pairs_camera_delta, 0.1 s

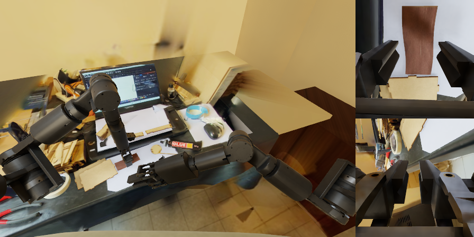R -137 200 542, -88 35 34, 48 67 57, 13. L -208 160 682, -1 75 66, 55 56 -62, 49. Base. Camera 598, 1 -75 -66

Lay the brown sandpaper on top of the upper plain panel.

R: grip=+1 | L: position x=+1 y=+2 z=+2 grip=+1 | base forward=+0 left=+0 turn_left=+0.0
